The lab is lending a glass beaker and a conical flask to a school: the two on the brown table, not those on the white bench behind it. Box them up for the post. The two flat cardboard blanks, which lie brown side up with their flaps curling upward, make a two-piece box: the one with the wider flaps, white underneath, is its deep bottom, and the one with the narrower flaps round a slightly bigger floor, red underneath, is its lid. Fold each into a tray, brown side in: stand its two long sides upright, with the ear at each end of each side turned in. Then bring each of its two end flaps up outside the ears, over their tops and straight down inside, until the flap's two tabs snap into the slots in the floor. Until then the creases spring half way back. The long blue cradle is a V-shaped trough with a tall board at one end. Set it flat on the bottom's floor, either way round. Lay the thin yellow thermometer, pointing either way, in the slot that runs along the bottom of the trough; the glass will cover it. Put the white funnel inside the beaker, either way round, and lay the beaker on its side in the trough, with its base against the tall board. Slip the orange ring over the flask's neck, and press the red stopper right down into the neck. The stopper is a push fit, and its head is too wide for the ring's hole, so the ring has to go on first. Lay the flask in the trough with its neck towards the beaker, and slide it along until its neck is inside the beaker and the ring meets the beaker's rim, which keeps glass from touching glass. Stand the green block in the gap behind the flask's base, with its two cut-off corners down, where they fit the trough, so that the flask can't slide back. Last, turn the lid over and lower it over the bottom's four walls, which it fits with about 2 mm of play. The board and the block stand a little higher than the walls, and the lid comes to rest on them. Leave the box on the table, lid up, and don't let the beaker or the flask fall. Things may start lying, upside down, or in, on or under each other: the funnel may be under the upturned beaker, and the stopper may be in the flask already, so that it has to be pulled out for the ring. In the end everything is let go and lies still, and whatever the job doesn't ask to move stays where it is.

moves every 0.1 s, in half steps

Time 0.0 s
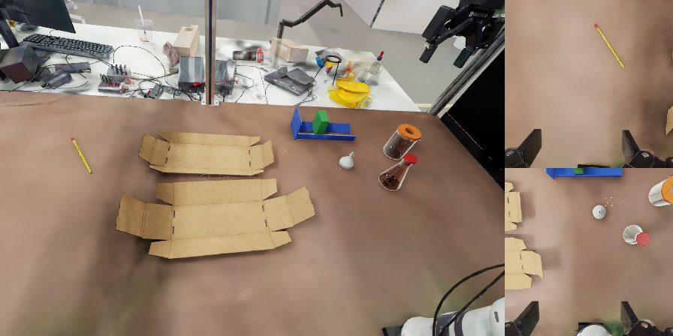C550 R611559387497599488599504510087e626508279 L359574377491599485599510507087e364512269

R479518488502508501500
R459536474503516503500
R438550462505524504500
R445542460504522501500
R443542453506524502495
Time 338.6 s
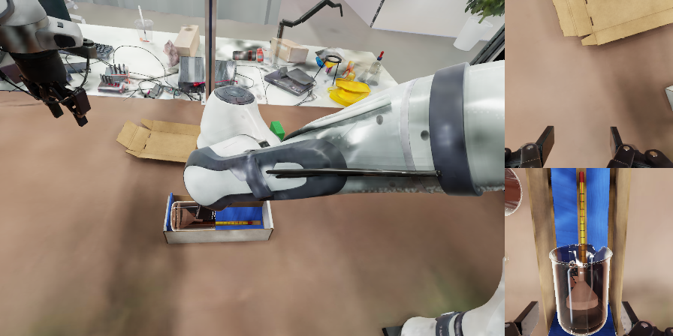C550 R480649340481598498509499400087e576527277 L399612371500600499595500468064e371509259

R496502502
R493500502
R493500502
R493498502
R495500503
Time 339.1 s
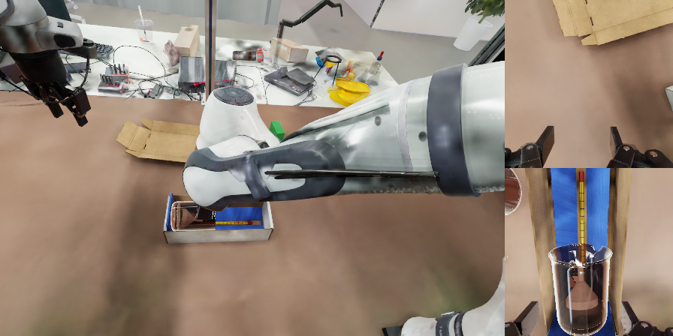C550 R480649339481598498509500400087e575527277 L399612371500600499595500468064e371509259

R496500502
hold
hold
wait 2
R506478508501486496500
R514456514503470490500
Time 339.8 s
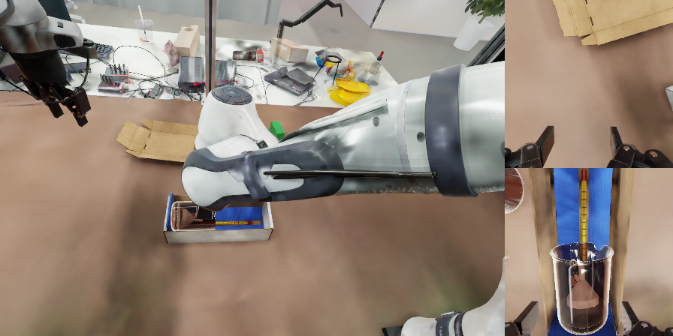C550 R479648340482598498512500401087e575528277 L399612371500600499595500468064e371509259

R520436519506458484500
R526420524505452481500
R532416524504452480494
R538416523504450480494
R539428525502450481494
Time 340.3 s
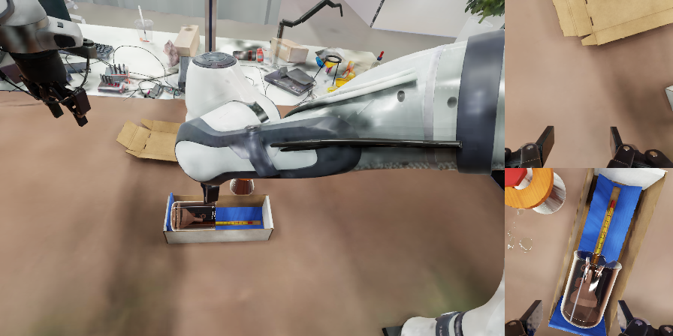C550 R482637344494600499540502408081e577526279 L399612371500600499595500468064e371509259

R542438524503448484500
R541452523502446488500
R539462519501444493500
R538468516498444496500
R538472513497444497500
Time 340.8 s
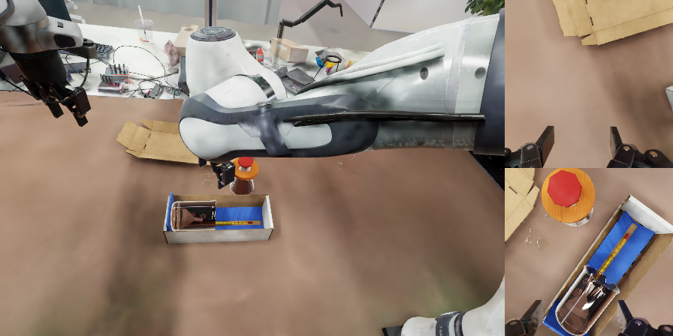C550 R487630350500600501567501426081e579525281 L399612371500600499595500468064e371509259

R539474512497444497500
R541474510497442500500
R542476509497442500500
R546476507496442499500
R549478507496442499500
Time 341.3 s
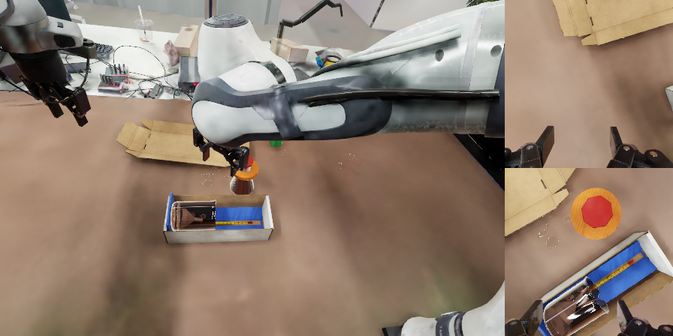C550 R492627356500600501588501453081e582524283 L399612371500600499595500468064e371509259

R550480505496442499500
R551480504496442499500
R550482502496442499500
R550482502496442499500
R550482502497442500500
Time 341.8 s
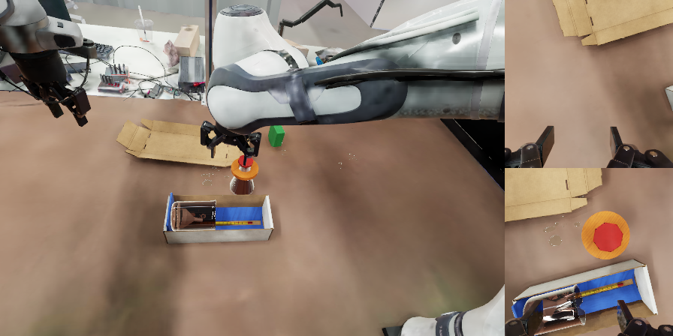C550 R498625361500600501599500486081e585522285 L399612371500600499595500468064e371509259

R550484502498442499500
R550484502498442499500
R549486504497442500500
R547486505497442500500
R546488507499442502500
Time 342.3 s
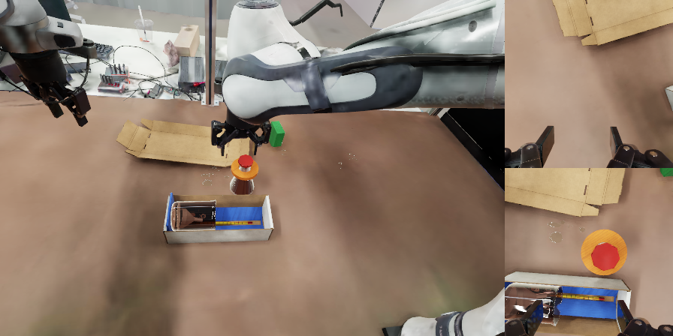C550 R503623365500600501598500520081e589521287 L399612371500600499595500468064e371509259

R546488507500442503500
R543490504502444507500
R539492503505444512500
R528494497505460509500
R528494495505462512500
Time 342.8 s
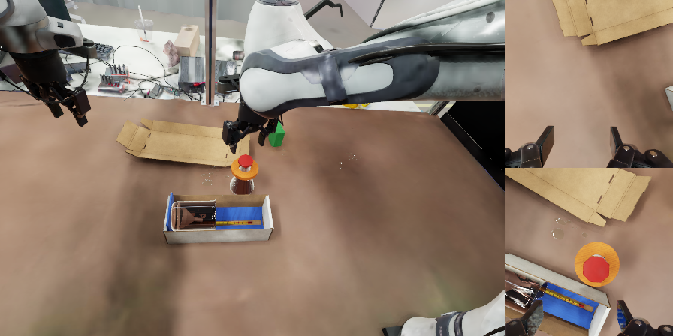C550 R508622370497600502587502549081e593519288 L399612371500600499595500468064e371509259

R525494492505464512500
R524494494505464512500
R524496494504466514500
R524496494504466514500
R521496494503466515500
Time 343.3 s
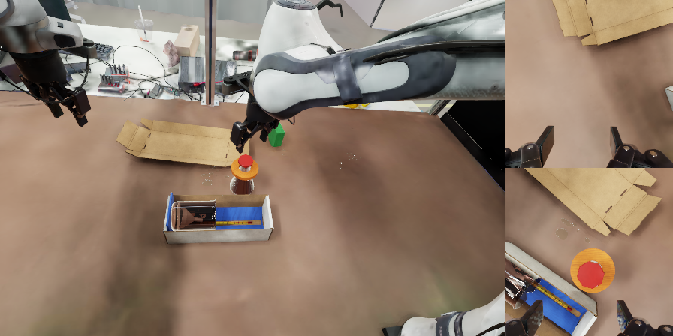C550 R511622372491599505575504566081e596517288 L399612371500600499595500468064e371509259

R519496490503472513500
R514496486501482511500
R510496482501490508500
R505496478499494507500
R504496480498494506500
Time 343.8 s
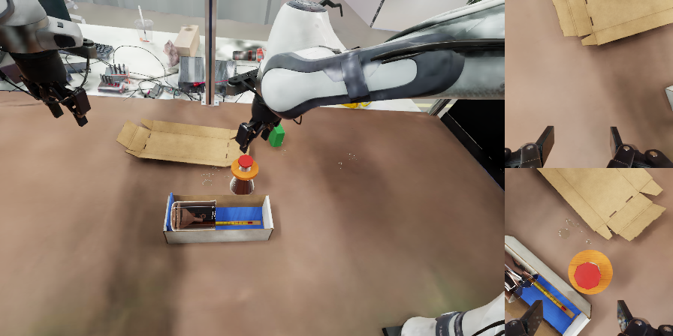C550 R513622373488599505569505572081e598516287 L399612371500600499595500468064e371509259

R504496480498496506500
R506496484
R506496489
R505496494
hold
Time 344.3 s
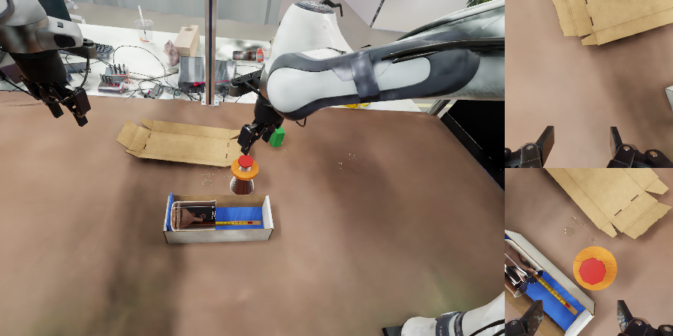C550 R513621371485599504568507573081e600515286 L399612371500600499595500468064e371509259

hold
R497502503
R497504503
R497504503
R497504503
R497504503
R497504503
R497504503
R497504503
R496502505
R496502505
R497500503
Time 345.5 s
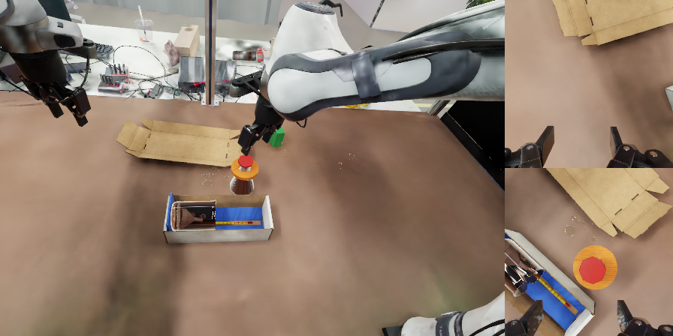C550 R514622370485599504568507573081e601515286 L399612371500600499595500468064e371509259

R497498503
R497498503
R497498503
R497498503
R504498511505484504500
R510500516506470508500
R519502521508458512500
R525504520507452514500
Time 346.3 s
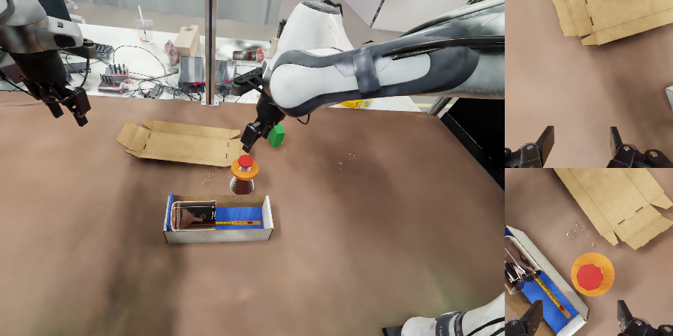C550 R514621374481598504557508582081e601515287 L399612371500600499595500468064e371509259

R530506517509450515500
R530506514509448515500
R529506511510448516500
R528504507510446516500
R528504507510446516500
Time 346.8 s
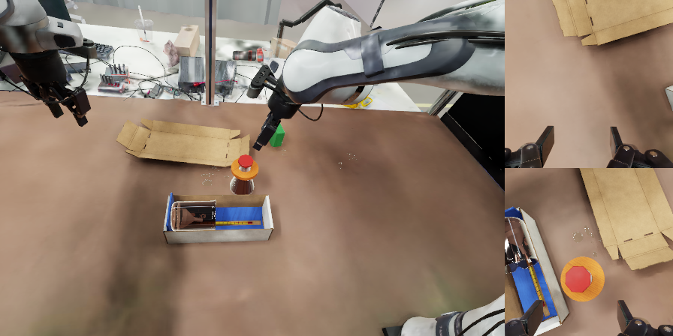C550 R517622379470595501527507596081e603515289 L399612371500600499595500468064e371509259

R526504506510446516500
R525508505510448516500
R525510505509448515500
R522514502509446515500
R520516501507446514500
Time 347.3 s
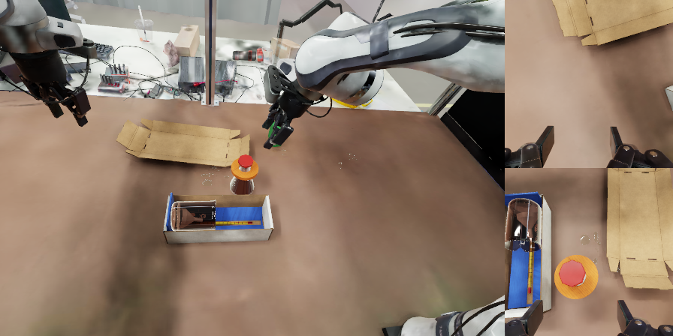C550 R521624383461592497495502600081e605515292 L399612371500600499595500468064e371509259

R516518503501452521500
R512518507493460530500
R510520510485466537500
R509522515482468540500
R506526515481470542500
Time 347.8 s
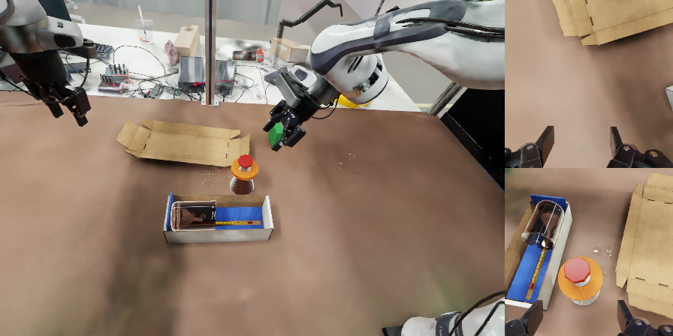C550 R524627385445582482473503596081e606519300 L399612371500600499595500468064e371509259

R500526516481470544500
R497530513481470544500
R493532512481470544500
R493532512481470544500
R491532511480472546500
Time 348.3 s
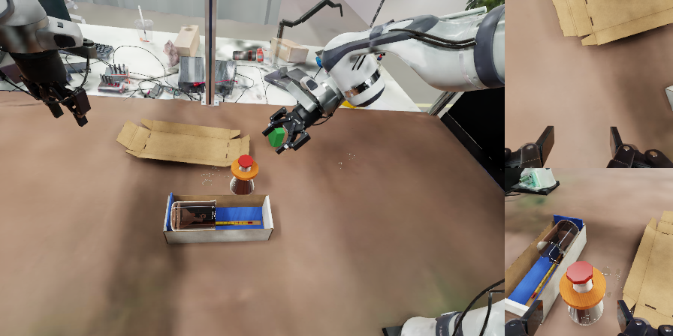C550 R526633387430561463457504590081e606529315 L399612371500600499595500468064e371509259

R491532511480472546500
R492534509480470546500
R492544509479474545500
R491556511477478546500
R489570507474484544500
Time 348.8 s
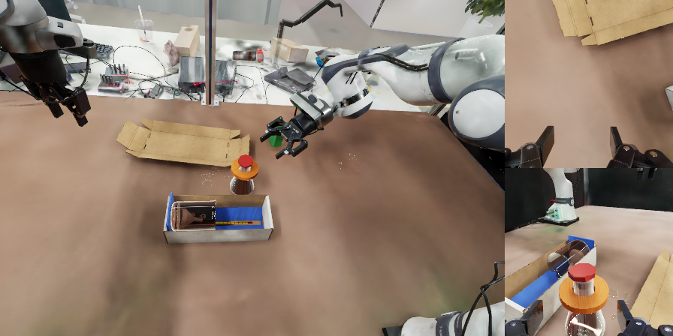C550 R525641388422534448445501583081e609548331 L399612371500600499595500468064e371509259

R489576504475488539500
R489572501478492533500
R490548500485494524500
R490534497488494518500
R491522495490492515500
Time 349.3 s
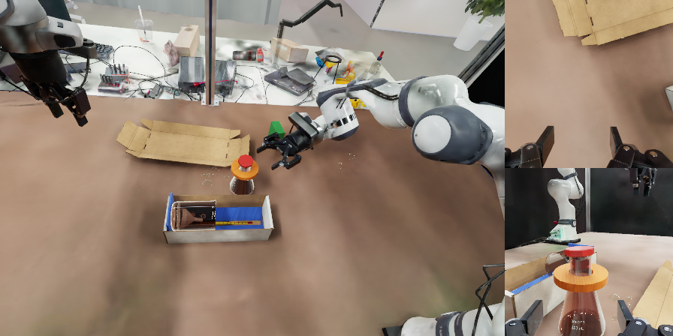C550 R524654389418513444444500583081e612568341 L399612371500600499595500468064e371509259

R492518494490492515500
R492518494491492514500
R496520492491494511500
R496520492491494511500
R498518490492494509500
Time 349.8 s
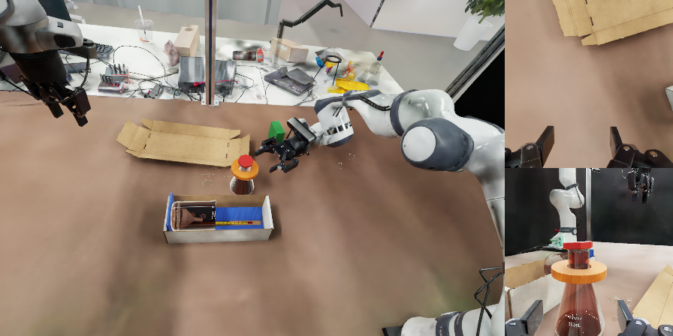C550 R524657389418505443443500582081e613578342 L399612371500600499595500468064e371509259

R496516489492494509500
R496514489494494508500
R496508489495494506500
R496502489496492505500
R499498489497492503500
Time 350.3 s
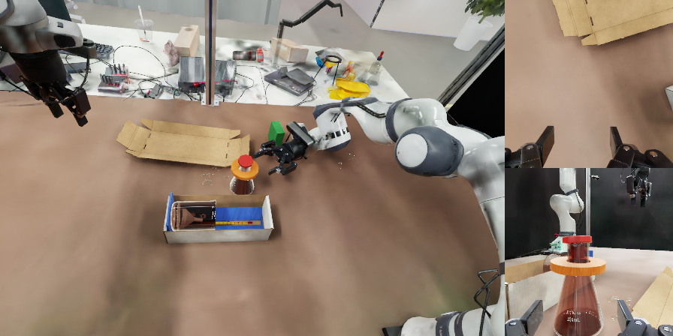C550 R523660389417500444444499583081e613583343 L399612371500600499595500468064e371509259

R499496489499492502500
R499496486497494500500
R499498486497494500500
R499500486498494499500
R499502489
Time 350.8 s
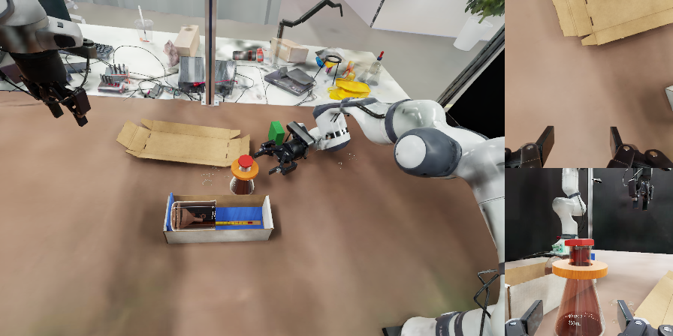C550 R523659389418499442442499582081e613584343 L399612371500600499595500468064e371509259

R498504493
R498504493
R498504496
R501504496
R503504500
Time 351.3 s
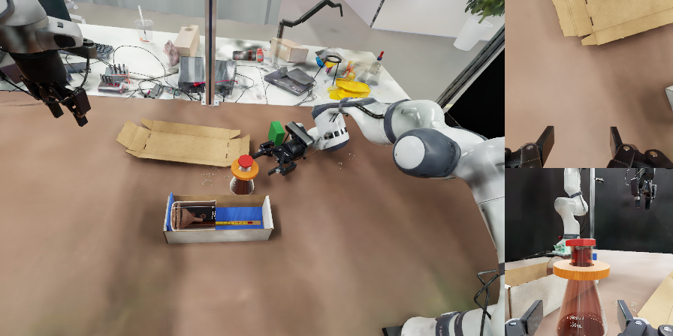C550 R523659388419499441441499581081e613585343 L399612371500600499595500468064e371509259

R503504500
R504502501
hold
hold
hold
hold
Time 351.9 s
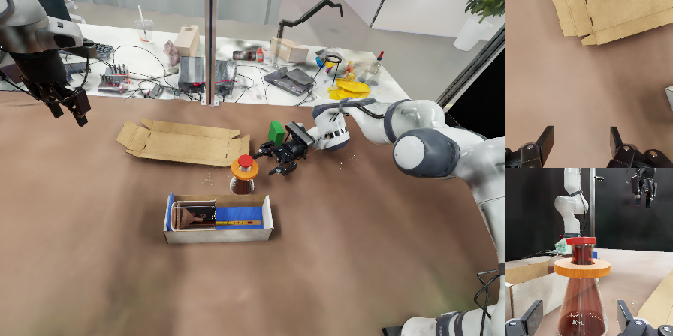C550 R523660388419500441441500581081e612585343 L399612371500600499595500468064e371509259

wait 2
R480498483
R461498468
R448498457
R442498454
R453494466
R460490472502506501500
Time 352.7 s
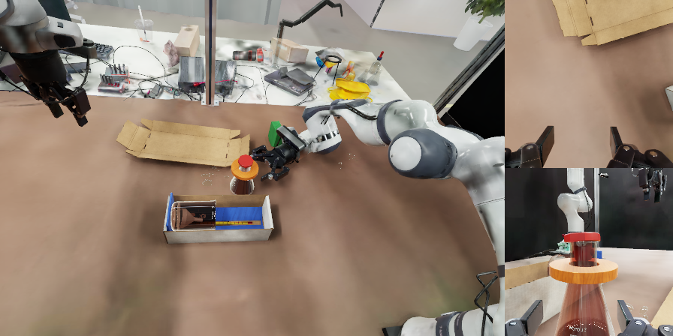C550 R516661381421500438438501579081e609584342 L399612371500600499595500468064e371509259

R468486479500508503500
R471486481500508503500
R477488487500508503500
R477490487502508501500
R477490487502508501500
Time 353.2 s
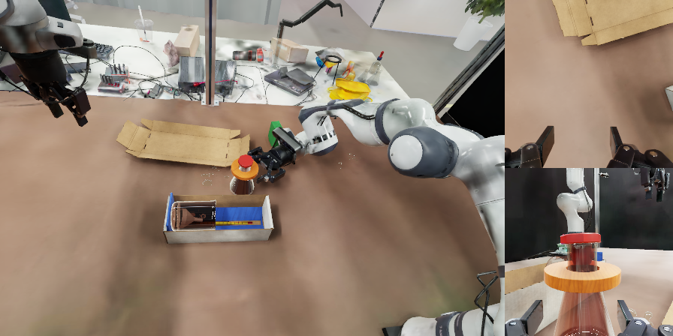C550 R513661379421500438438501579081e607582342 L399612371500600499595500468064e371509259

R476490485502508501500
R474488484502508504500
R474488484502508504500
R477490487503508503500
R483490489502508501500
